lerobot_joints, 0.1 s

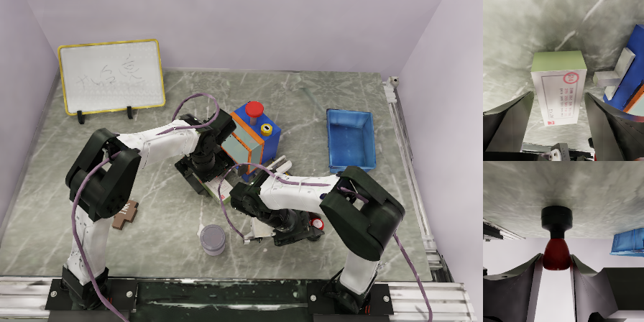R joints 53 102 55 -70 23 -39, 167 -228 63, 7 -56 -83, 99 14 0, 35. L joints -40 118 85 -50 -5 -81, 302 32 30, 15 -2 -99, 66 -74 12, 71. Camera -175 -14 938, 52 -3 -86, 1 -100 4
{"right_j1.pos": 52.7, "right_j2.pos": 101.7, "right_j3.pos": 55.2, "right_j4.pos": -70.0, "right_j5.pos": 23.2, "right_j6.pos": -39.4, "right_grip.pos": 38, "left_j1.pos": -39.9, "left_j2.pos": 118.3, "left_j3.pos": 84.7, "left_j4.pos": -49.9, "left_j5.pos": -5.4, "left_j6.pos": -80.9, "left_grip.pos": 78}

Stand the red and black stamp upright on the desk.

{"right_j1.pos": 52.7, "right_j2.pos": 101.6, "right_j3.pos": 55.2, "right_j4.pos": -70.0, "right_j5.pos": 23.2, "right_j6.pos": -39.4, "right_grip.pos": 27, "left_j1.pos": -39.9, "left_j2.pos": 118.3, "left_j3.pos": 84.7, "left_j4.pos": -49.9, "left_j5.pos": -5.4, "left_j6.pos": -80.9, "left_grip.pos": 75}
